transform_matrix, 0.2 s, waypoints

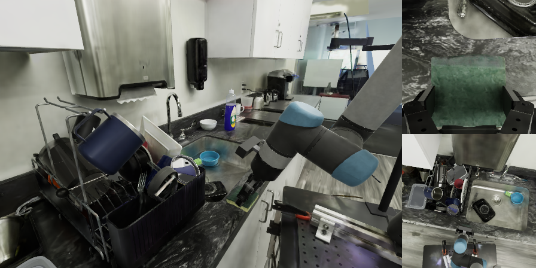R 408 101 62, 40 -2 -92, -6 -100 0, 63. Camera 242 564 432, 54 -77 -35, -82 -57 -1
matrix: 0.915 -0.061 0.399 0.408 -0.055 -0.998 -0.025 0.101 0.399 0.000 -0.917 0.062; gripper: 0.063

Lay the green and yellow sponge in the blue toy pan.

matrix: 0.913 -0.088 0.398 0.403 -0.081 -0.996 -0.036 0.089 0.400 0.000 -0.917 0.063; gripper: 0.023
